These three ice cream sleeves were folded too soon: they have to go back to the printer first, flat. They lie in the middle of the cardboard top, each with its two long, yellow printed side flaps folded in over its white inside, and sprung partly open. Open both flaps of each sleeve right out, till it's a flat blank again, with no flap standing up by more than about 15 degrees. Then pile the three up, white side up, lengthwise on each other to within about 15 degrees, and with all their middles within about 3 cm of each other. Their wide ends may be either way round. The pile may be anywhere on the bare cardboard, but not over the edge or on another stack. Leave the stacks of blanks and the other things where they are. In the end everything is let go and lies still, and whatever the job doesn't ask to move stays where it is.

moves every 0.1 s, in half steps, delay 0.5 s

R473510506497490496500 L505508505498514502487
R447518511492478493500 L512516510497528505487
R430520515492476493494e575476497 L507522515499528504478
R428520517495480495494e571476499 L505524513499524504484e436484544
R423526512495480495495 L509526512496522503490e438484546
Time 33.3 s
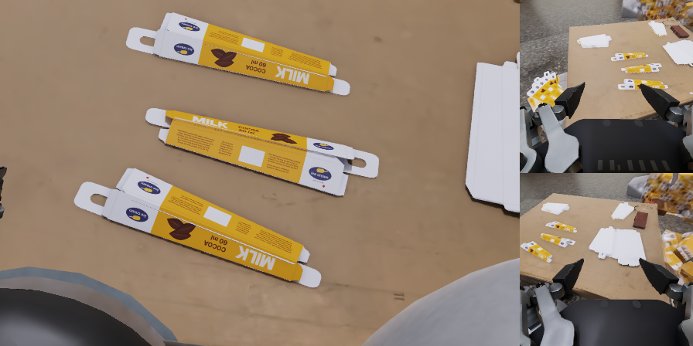C558 R637654331484558580598502518092e611620190 L470656340525560576595500469093e452598195

R448518507495488497500 L508518507496514503500
R449514511498488498500 L508518507498512502487
R440518515497484496500e548504523 L512522510498518502488
R426522518495482497500e556508531 L511524512498522502490
R449516511495488497500 L504518509498514502500
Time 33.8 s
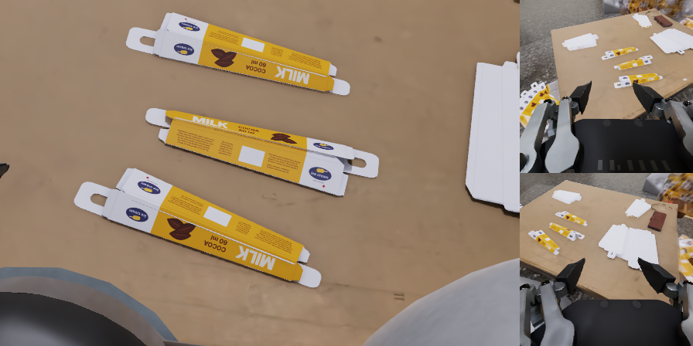C558 R622659334475563573594498534087e623618191 L474660343540562568585502448069e440596204

R449514511497488496495 L506520507496514503487
R442520514497484495495 L512522508496520503488
R428522515495482497500 L509524512498522502491
R453516512496488499500 L504518509498512502500
R451516512498488498500 L504520507498512502487
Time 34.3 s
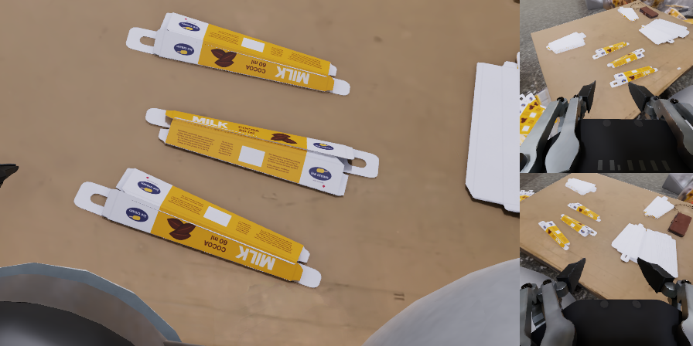C558 R608664337469567568590497544087e632619196 L476664346547563561577503437057e431595213

R444524514495486495500 L510522508498518502487
R429528513492484493500e720404652 L509526512497522505490
R457522507492488493500e695404639 L506518509498514502500
R459534500489484488494e645422647 L506518507498514502487
R447538503492482489494 L509524506496518503487
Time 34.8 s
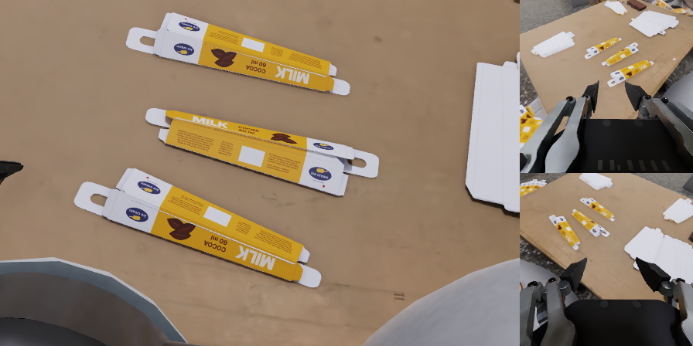C558 R594669341462569562583496556083e647619210 L479669348556565551565504424040e423594225

R433530514496482493495 L507524513497522505490
R457520509497488495500e531486600 L504518507498514502500
R459520511497486495500e521484602 L504518507498514502488
R446526513497484495500 L509524506498518502488
R435528520496482493500 L507524513499522504491
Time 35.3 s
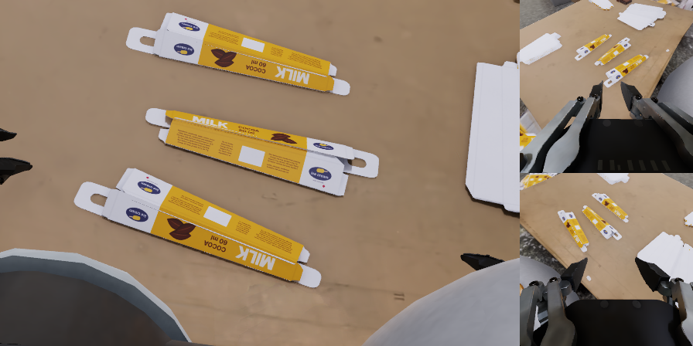C558 R581674343459573554576496564078e671610233 L482673350561567542554504416024e418593235

R455520511497488495500e499490594 L501520506496514503500
R460518514499488494495 L502518510498514502490
R446528513495486495495 L508524509498518502490
R432528518495482495500 L506526511499520504495
R461520516499488496500 L502518510498512502500
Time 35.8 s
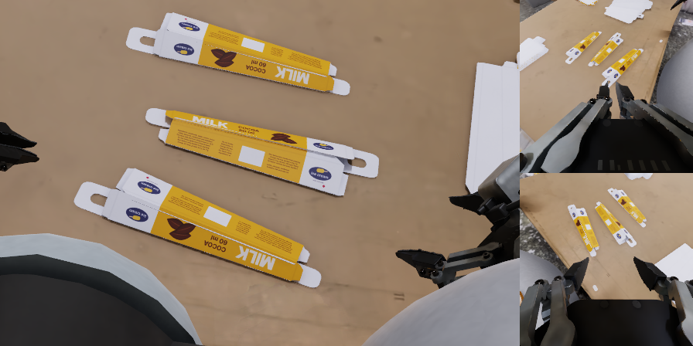C558 R566680345455577545567496574077e675609260 L485678352566569531539504408010e414592248

R462522514499488494500 L504518509498512500500
R448530513495486495500e463492587 L508522509498518502500
R433530520497482495500 L509526512498522502500
R462522516499490494500 L506518509498514502500
R462526512497490495500e462488563 L502520510498512502500
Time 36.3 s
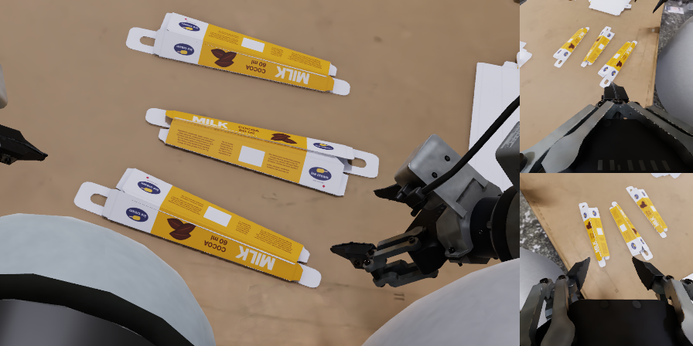C558 R554685349453580538558496581073e670608284 L486682354568571520525504403000e415596259

R456530513495486495500e455486569 L505522505498516502500
R452528516497486496500 L506522507498514500500
R464524516499490496500 L503518505498512500500
R475518509499494496500e471480545 L501514504498508502500
R483516508497494496500e473468548 L501510504498508502500e501498524
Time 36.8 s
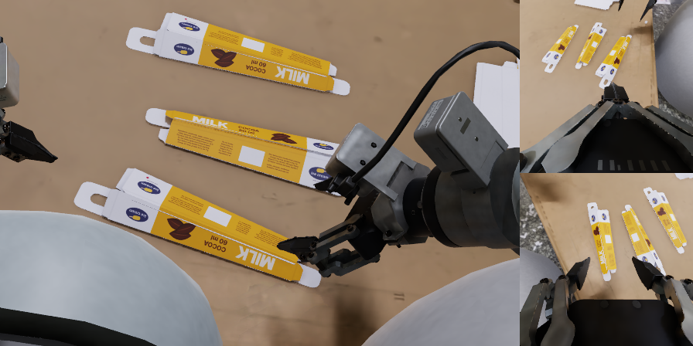C558 R542691351453583529549497587073e661607301 L487687355568573509510503401000e418604266

R488516511499492496500 L502510500498510502500e499494527
R489518508499492496500 L498510500498510502500
R489514504498492498500e479470535 L496510501498510502500
R491510506498494498500e478462539 L500508500500508500500
R496508509501494496500 L500506500500506500500e497490517
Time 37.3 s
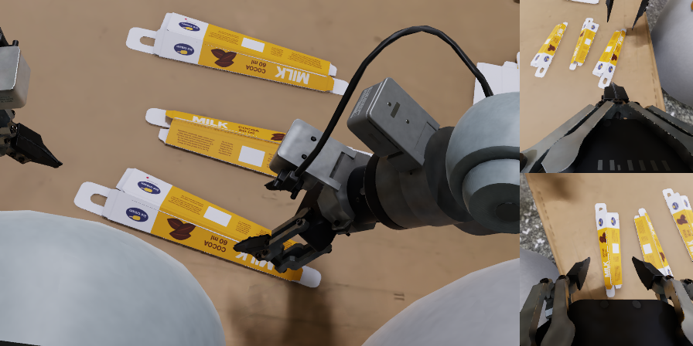C558 R532696353452585523541499591073e653604313 L489691357568573501499502400000e421609273

R495510505 L500508500498506500500e496486519
R492510502498496498500e478470529 L496506501
R495510503498496498500e476460534 L498506498498504502500
R500504508 L500504498
R503504504
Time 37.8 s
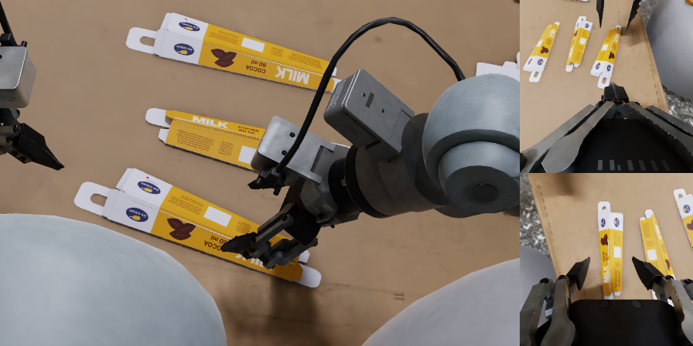C558 R530699354453586518535499594073e647598321 L489692357567574495491501400000e422609277

hold
hold
hold
hold
hold
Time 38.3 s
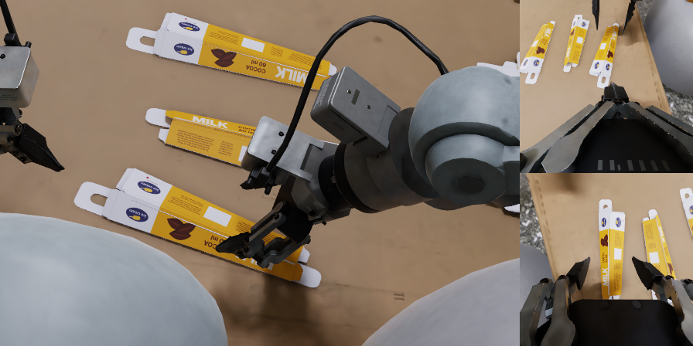C558 R529701354453587516533500594073e644594326 L488693357566575493488501401000e422608280

hold
R510516500
R518528500500500502500
R522528497
R514528497e493490508
R504524497e485488515
R505524503
R505520503
R500516500
R499516496
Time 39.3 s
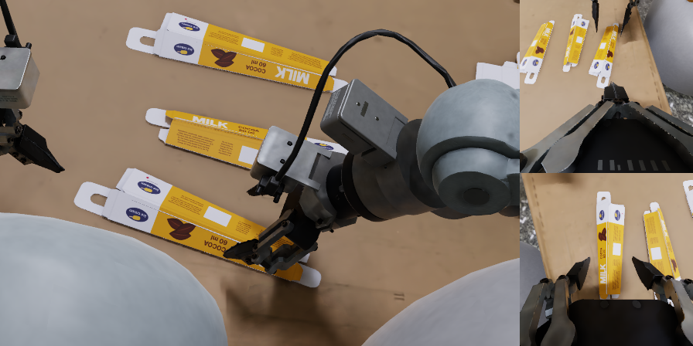C558 R531706354452586516533501594073e644594325 L488693357566575493488500401000e422608280

R499516496e488494509
R502516498e486492511
R502512502
R503506504
R502504500
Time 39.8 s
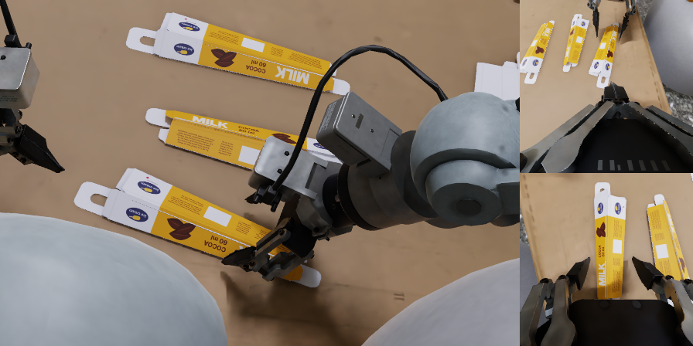C558 R531710354452586516533500594073e641593327 L488693357566575493488500401000e422608280

R504504499
R504504499
R504504499
R504504499
R504504499
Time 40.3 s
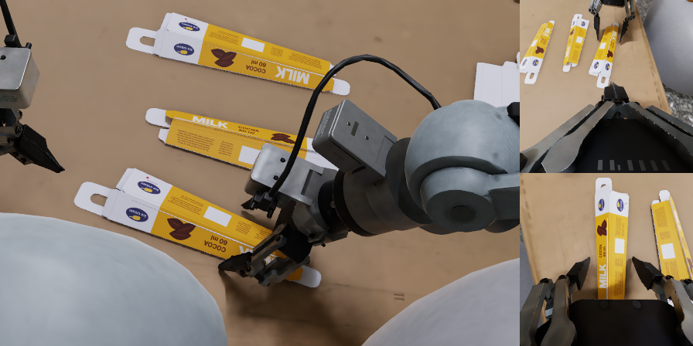C558 R531712354452586516533500594073e640593328 L488693357566575493488500401000e422608280

R504504499
R504500499500502500484
R506498499498502500483
R505498497496500501476
R506500499496500501484
R507500503498500498490
R505500505500502498494e497490505
R505490505502502498494
R502482502504500499494
R497462496502500500504
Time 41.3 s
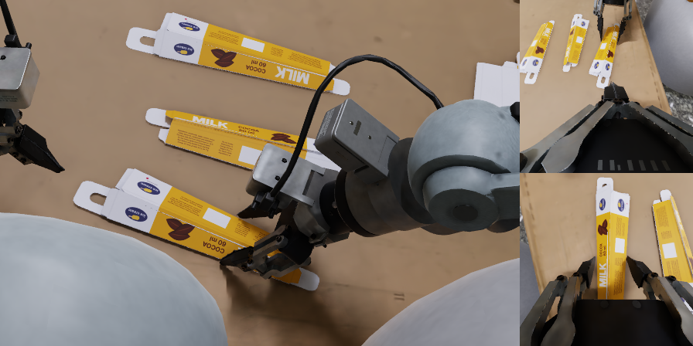C558 R531711353451586515533502594052e640592328 L488693357566575493488500401000e422608280

R497450496502500500500
R494462501
R496484499
R497496496
R497496496
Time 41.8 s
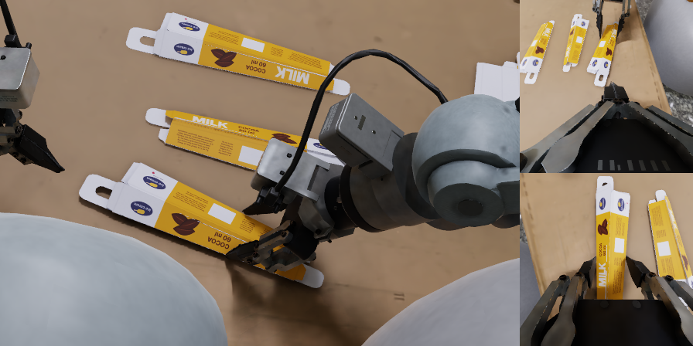C558 R533709354453587516534501594052e641590329 L488693357566575493488500401000e422608280

R498498498
hold
hold
hold
R510496498500490500500
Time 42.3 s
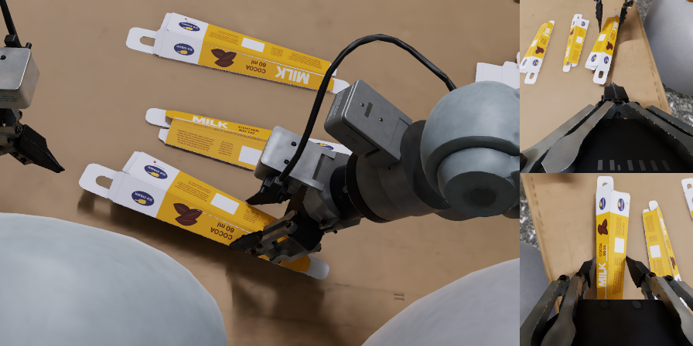C558 R532704354453587517534500594052e643587329 L488693357566575493488500401000e422608280

R519494494500480500500
R533512499502478500500
R536530498502480500500
R528538498500484498500 Le491480508
R517534503500488498500 Le489478508
R505520503500492500500 L494500499
R502514500
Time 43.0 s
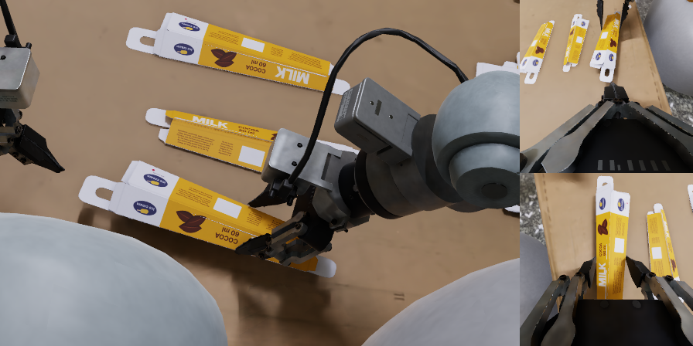C558 R534703353450586512522500597052e643585329 L488693357566575493488500401000e422608280

R500508498500500500514
R499506496500500500508
R499492496500500500513 Le491482508
R499480494500500500508 Le491480508
R502468498500508498506
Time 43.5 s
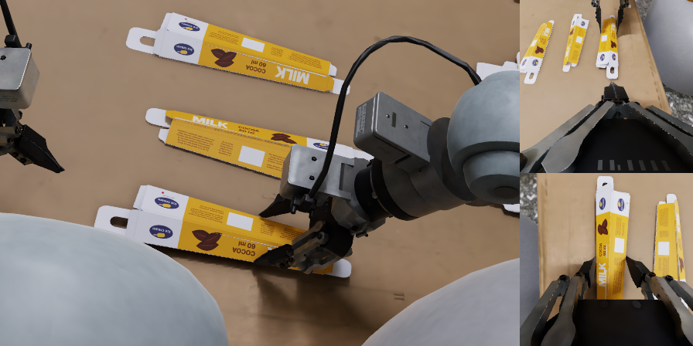C558 R538709353450586507513500599052e642584330 L488693357566575492488500401000e421606281

R506464501500514498500
R524464497500516500484 L511508496491502498500
R542466495500516500484 L521516494483504495500
R554480495498516498470 L532528495478504494500
R550490496498516498478 L528534496479504496500e531520553
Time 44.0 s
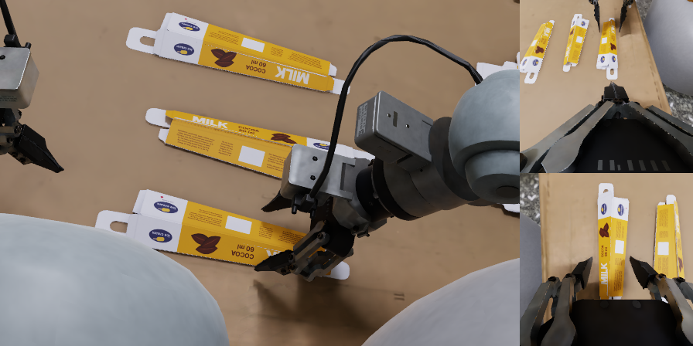C558 R538707353451587508516499599066e644583329 L488693357566575492488500401000e421605283

R534498497500510498486 L518526498487502499500e517502541
R528504496500508498478 L510522500490502500500
R528508496500508500482 L512522499490502500500
R532512495500508498487 L518522498489502498500
R523512491498506498495 L512518498492502500500e512494530
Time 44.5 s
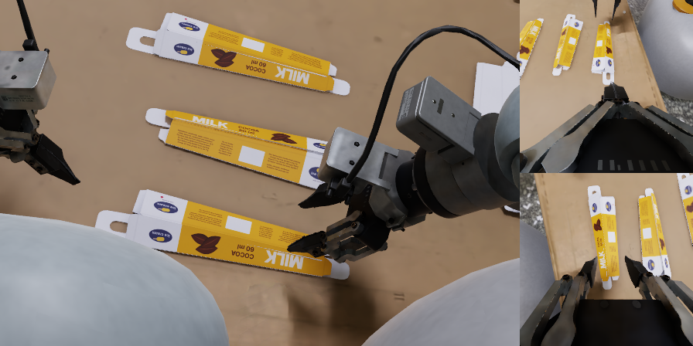C558 R548700353454587515530500595038e653579324 L494697355568570480484488402000e426610289

R512508491 L506512501e504484528
R511510494498506500482 L502510500494502501500
R509512494500506500483 L500510498492502500500
R509514494500506500489e498502502 L506510501492500500500
R507512494498506500500e496500503 L506510501492500500500e512490530
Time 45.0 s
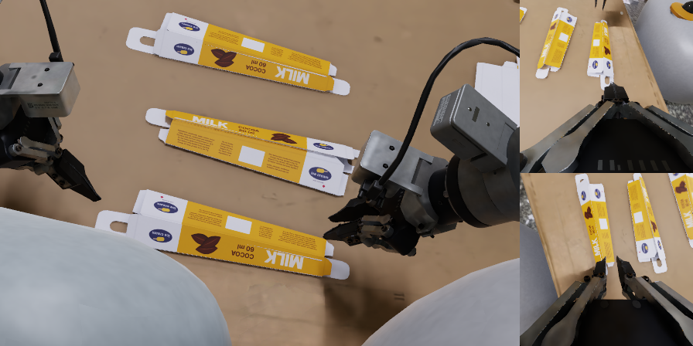C558 R555701354456588518536499593018e657579321 L498702354569567473482480404000e431612296

R507512496500506498500 L504510501492502500500e511486534
R504510501 L498510502494502501500
R501508494 L498506502
R499504494 L496502503
R499502496
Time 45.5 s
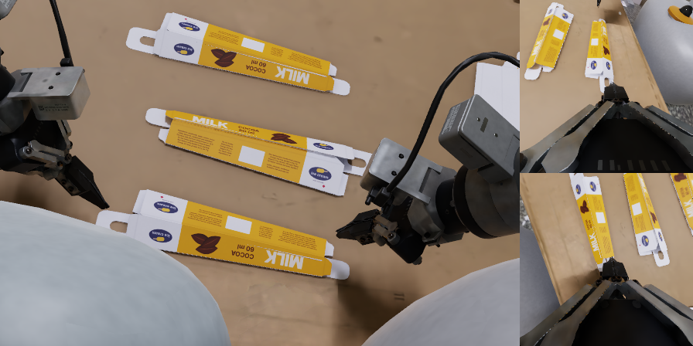C558 R557704353457588520541500591000e658580320 L500704353569565468480474406000e434612301

R499502496
R499504496
R499502496
hold
hold
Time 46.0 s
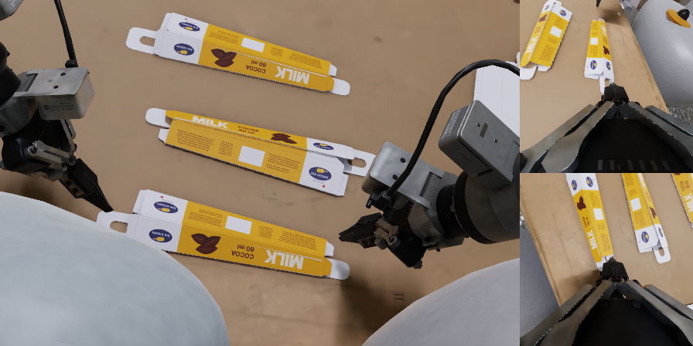C558 R558704353458588521543499590000e658580320 L501705353569564465479471406000e435611305

hold
R498514498498504500500 L501510504
R495524497498508500500 L503518505500502500500
R496522499498506500500 L507516505
R496516503 L507514505e510492520
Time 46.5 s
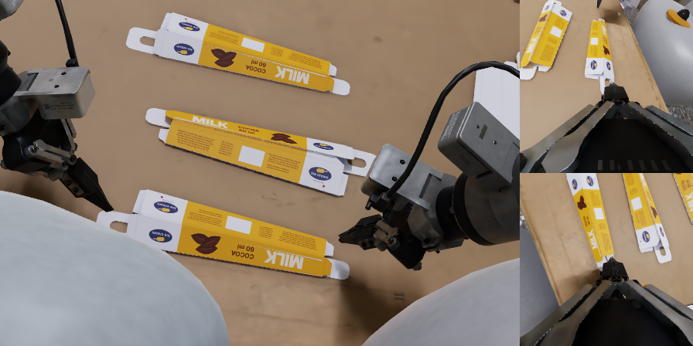C558 R558705353458588521543499590000e658581320 L501705354568564465479471406000e436611306

R497514507 L505514505e509488523
R498516502 L505516503500504502500
R498510502 L504510501
R500510502 L504508501
R500512502 L502510498
R502514502 L505512497e505492513
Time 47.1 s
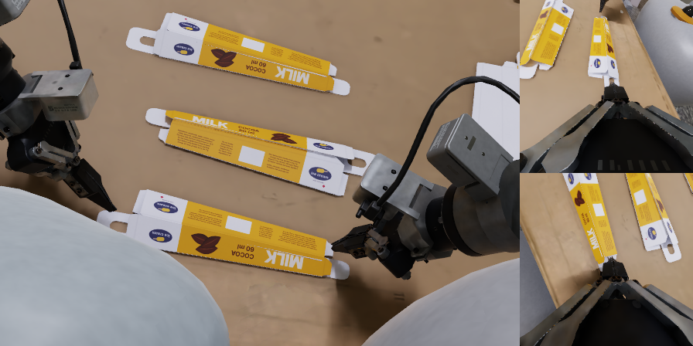C558 R557709352458588521546500589000e657584320 L501709355568564465479472407000e438612308

R502514502 L505514497e505490515
R502510502 L502508498
R504510499
R504508499
R506508499
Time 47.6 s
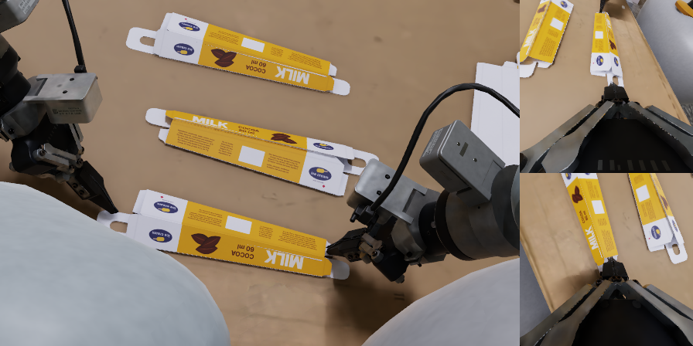C558 R556712353458588522546500589000e655586321 L502711356568564464478472407000e440611311

R506508499
R506508499
R506508499
R506508499
R506508499 L510498498
R506506499 L520492496500504500500
R506506499 L523494493
R506506499 L526494497
R506506499 L516492490e491484506
R506506499 L507484486e482476502
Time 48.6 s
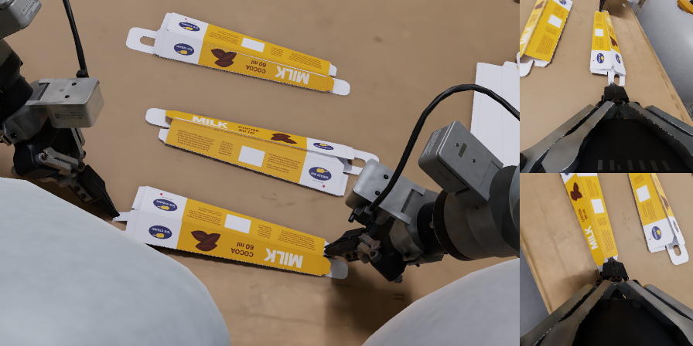C558 R556712353457588522546500589000e655586321 L504712355567564464477472407000e440610313

R506506499 L500480482
R506506499 L500482480
R506506499 L506496489
R506506499 L512512499
R506506499 L511518504
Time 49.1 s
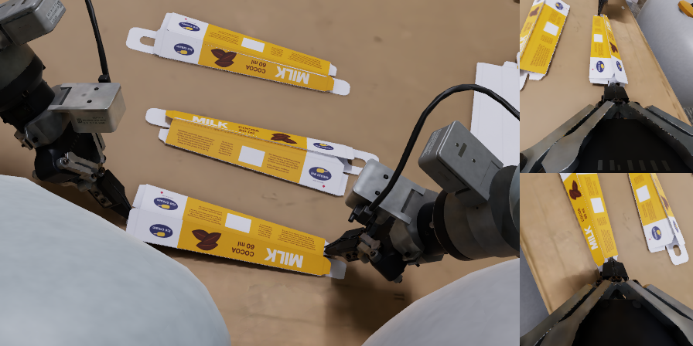C558 R556712353457588522546500589000e655586321 L507710354567565463476472407000e440609313

R506506499 L509516504e516502517
R506506499 L506504499498500498514e507494515
R505506497 L503494493496500499512
R505506497 L503494493498500498511
R505506497 L504494491500500498518
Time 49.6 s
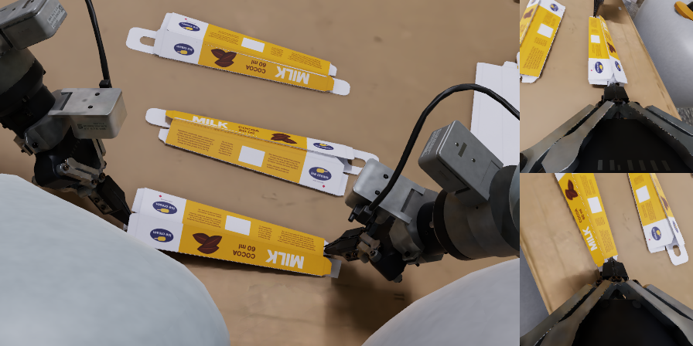C558 R556712353457588522546500589000e655586321 L507711352566565463476471407000e438607313

R505506497 L502492489500500500514
R505506497 L502492489500502500511e493486504
R505506497 L504496491507502496517e485482497
R505506497 L504496489515502493514
R505506497 L503496487515500495511
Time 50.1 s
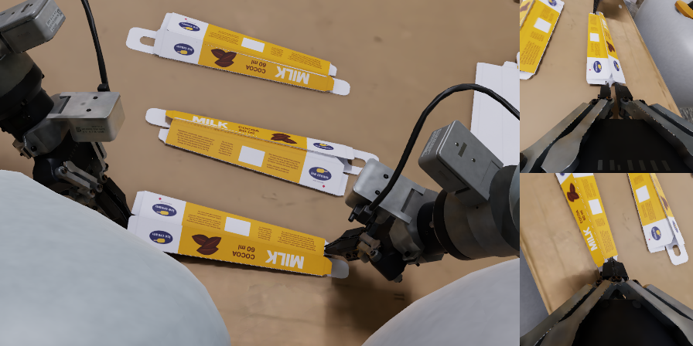C558 R556712353457588522546500589000e655586321 L507711351567564462476470408013e438606314

R505506497 L504496489507500496507
R505506497 L506496491500502498505
R505506497 L505496495
R505506497 L506498499
R505506497 L506498499
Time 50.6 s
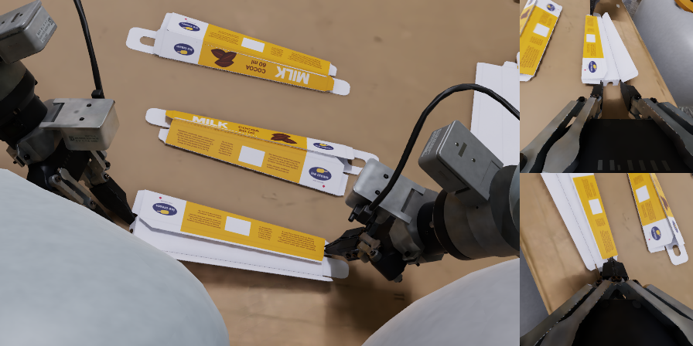C558 R556712353457588522546500589000e655586321 L506711350568566468476478405031e435603312

R505506497 L506498499
R505506497 L504498499
R505506497 L504498499
R505506497 L494498501
R505506497 L482498502
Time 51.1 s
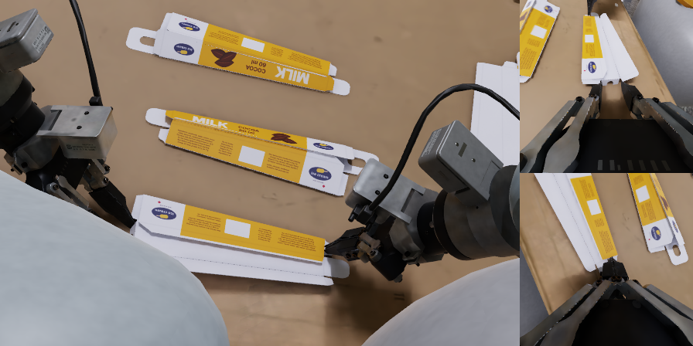C558 R556712353457588522546500589000e655586321 L506711349568566467475478406033e433602310

R505506497 L478484503502500500496
R505506497 L474474503
R507498496 L481474506515494503500
R512488498 L493482506527490502500
R503476495 L502482491529492504500
R491466498500498500500 L511482483529492504500
R466466493500496500500 L515480485531492502500
R455472491500496500500 L512484481529494502500
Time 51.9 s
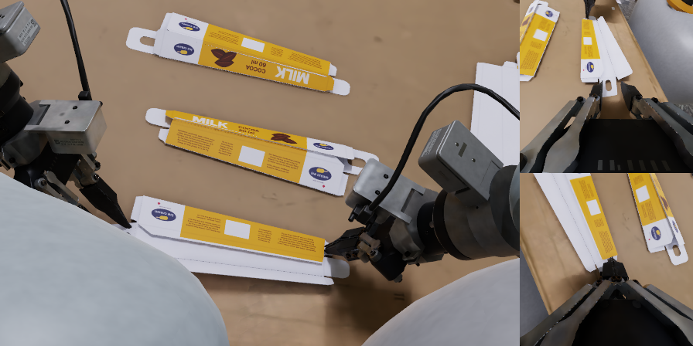C558 R556712353458588522546500589000e655585321 L503707350568568474478485404030e428598306

R459480490 L507488486519496502500
R468488492 L505492487515496501500
R470494494502498500500 L500496492515494503500
R465496489 L499498488513496503500
R473498489 L500496492511498502500
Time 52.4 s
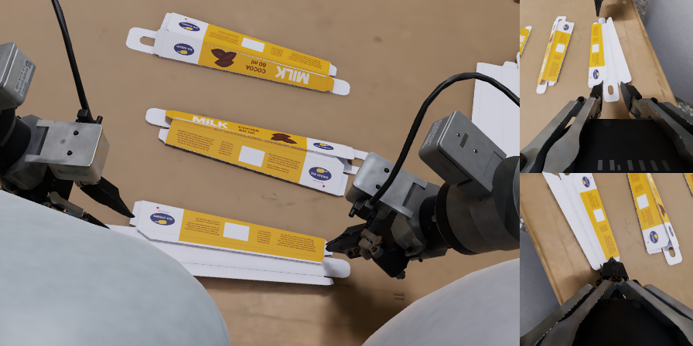C558 R552706350458588520544501590000e655584321 L505704348568574496485509402030e419590295

R482498493e481490516 L495498495509498502500
R487500497500498500500e481486518 L493500495509496504500
R490500500 L493502495511496504500
R490502500500498500500 L494500493511496502500
R490502500 L492502493509496502500
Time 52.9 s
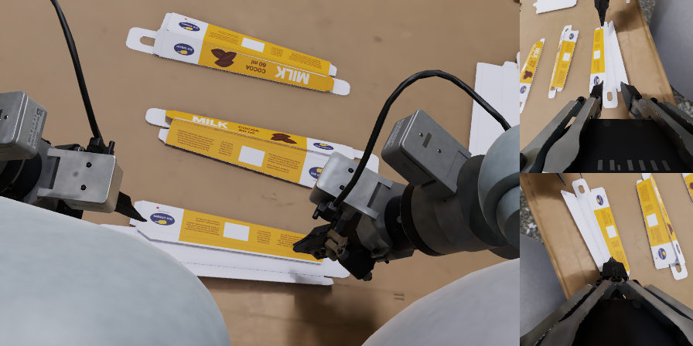C558 R545704349457588520543500590000e651585324 L508702346567574508488521403030e415587289

R490502500 L493502495509498502500
R489502498500498500500 L495500497511498502500
R494502501e488492511 L491500498507498503500
Re489492508 L491502496
R503500505 L490502500
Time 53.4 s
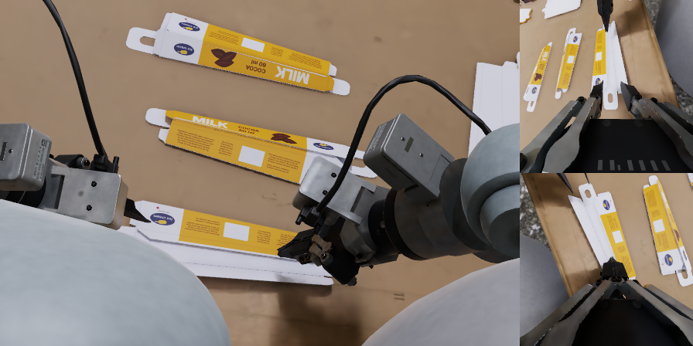C558 R541705347457588520541500591000e647584327 L509702346566573516491530405030e414585287

R504500507 L490502502
R501500506 L488502502
R501500506 L492502502
L494502501
hold
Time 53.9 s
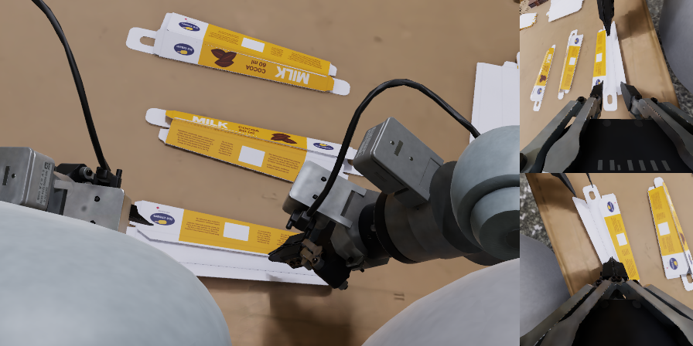C558 R540705346456588519540500591000e645584328 L510702345566573520491534406030e414584285

hold
hold
R490516500 L502508498500496500500
R478532501500500498500 L507516496498494500500
R483536495 L512520491
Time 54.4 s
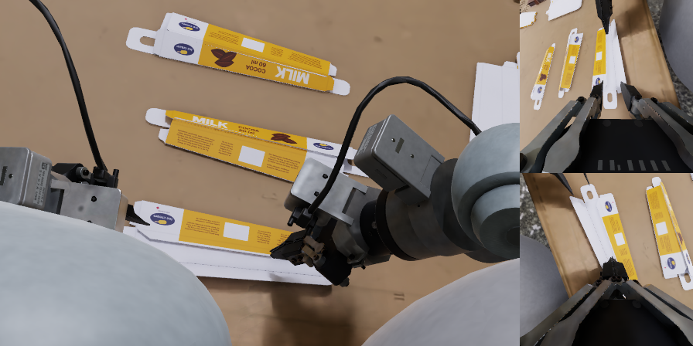C558 R540705347457588519541500591000e645584329 L509702345565573520491534406030e414584285

R495530497 L516518497
R502520500 L512520498
R502514498 L512522498
R499508496 L510522498
R501506496 L506524499
R503504495 L504516499
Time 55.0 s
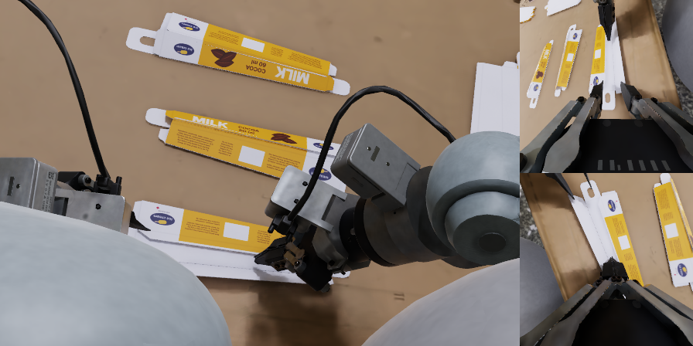C558 R537711348457588519541500591000e641587330 L510706345564573522494533406030e414586286

R503504495 L503512495
R501504496 L504492501500500502515
R501504496 L508474509498500502515
R501504496 L517478525490502500520
R501504496 L525486540484500499512
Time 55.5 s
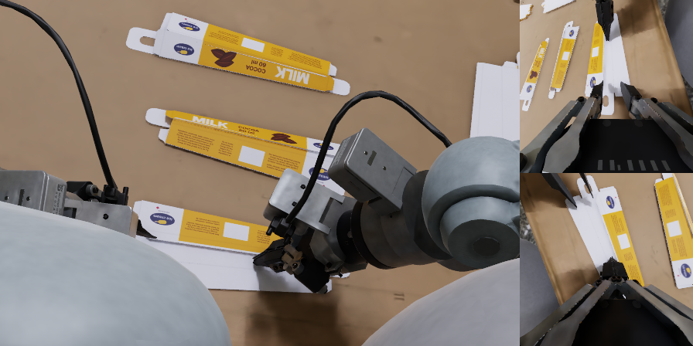C558 R537711348457588519541500591000e641588330 L511709345565573522494534406030e415589288

R501504496e493494506 L524496546486500501507
R501504496e493494506 L516498536488500501500
R503504495 L508498521e510518508
R503504495 L504504518e506516501
R503504495 L504512511
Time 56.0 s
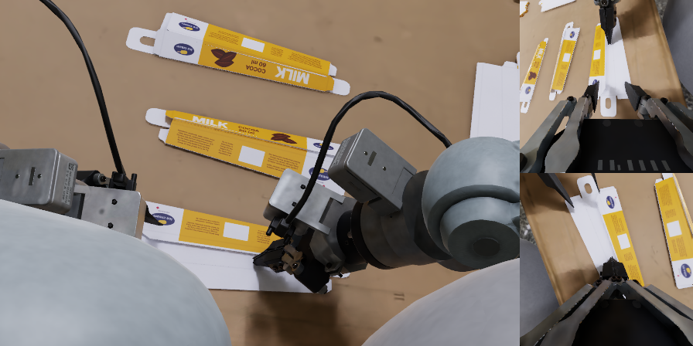C558 R537711348457588519541500591000e641588330 L514707348564575516493526404050e416589289

R503504495 L506512511
R503504495 L504508511
R503504495 L504504507
R503504495 L505506503
R503504495 L506508501
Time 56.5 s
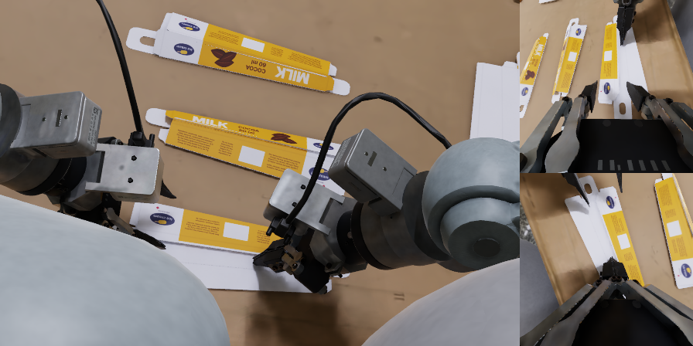C558 R537712348457588520541500591000e640587330 L515708354563576512493521402051e419593294

R503504495 L506512501
R503504495 L506510499
R503504495 L504510497
R503504495 L504510497
R503504495 L504510497
